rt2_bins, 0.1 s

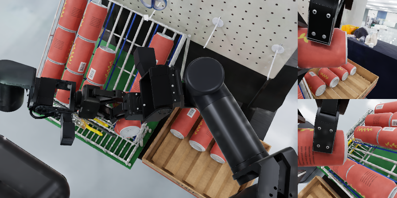R 366 20 321, -17 34 -92, 58 -72 -37, 76. L 394 50 303, 46 -82 -34, -38 16 -91, 64. Camera 140 -177 1111, 35 21 -91, 51 -86 0

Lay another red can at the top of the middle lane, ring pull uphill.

0 128 127 133 128 128 128 69 128 128 128 128 128 128 200
